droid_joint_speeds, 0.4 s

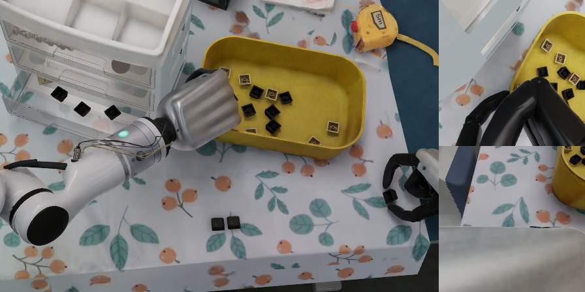R joints 19 -83 -16 -60 -85 70 35, 301 -360 9, -2 73 -69, 100 6 4, 24, tips -11 98 112, -27 120 138, -27 80 81, -39 88 64, -56 85 55. L joints -70 -115 -8 -61 70 47 64, 426 -87 48, 38 -7 -92, 29 -94 19, 2, tips 1 100 106, 23 107 136, 24 80 83, 37 88 66, 53 88 56. Camera 2 9 866, 41 -13 -90, -7 -99 11

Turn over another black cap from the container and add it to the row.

[-0.04, -0.14, -0.05, 0.37, -0.12, 0.09, 0.42, 0.70, 0.000, 0.000, 0.000, 0.000, 0.000, 0.000, 0.000, 0.000, 0.000, 0.000, 0.000, 0.000, 0.000, 0.000, 0.000, 0.00, 0.00, 0.00, 0.00, 0.00, 0.00, 0.00, 1.00, 0.000, 0.000, 0.000, 0.000, 0.000, 0.000, 0.000, 0.000, 0.000, 0.000, 0.000, 0.000, 0.000, 0.000, 0.000]
